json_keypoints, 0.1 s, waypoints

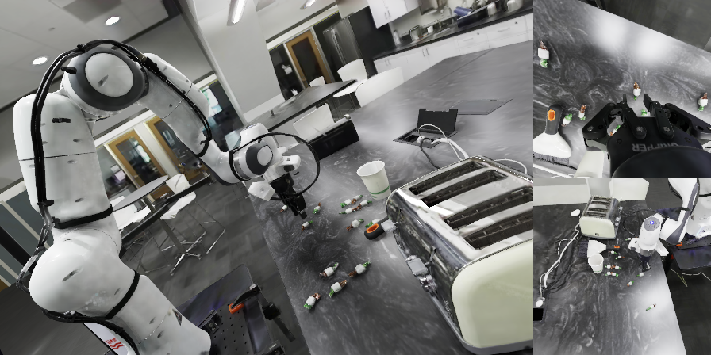R 454 257 69, 0 0 -100, -19 98 0, 42. Camera 309 -533 512, 13 94 -31, 84 -27 -47
{"arm": {"points": [453.7, 256.6, 189.4, 459.4, 226.3, 69.3, 447.7, 287.6, 69.5]}}

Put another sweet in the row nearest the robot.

{"arm": {"points": [454.1, 268.9, 177.5, 460.6, 237.6, 57.8, 451.3, 298.9, 57.3]}}
